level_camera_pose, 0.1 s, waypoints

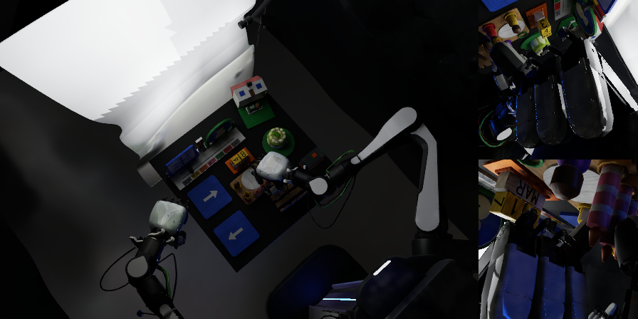R 76 1340 299, -56 67 -48, 65 0 -76, 12, tips 41 90 65, 43 52 70, 23 74 5, 38 72 -9, 49 71 -26. L -170 1232 151, 62 78 -9, 15 -1 99, 18, tips 34 -95 73, 35 -49 74, 17 -76 7, 31 -76 -4, 42 -79 -24. Camera 1392, 0 96 28, 100 0 0
R519835325444567452565500424012t500500500i500500500m500500500r500500500l500500500 L458808288562578491515499599018t500500500i500500500m500500500r500500500l500500500

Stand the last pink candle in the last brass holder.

R519837325443567452565500424000 L458808288562578491515499599021t500501500i500499499
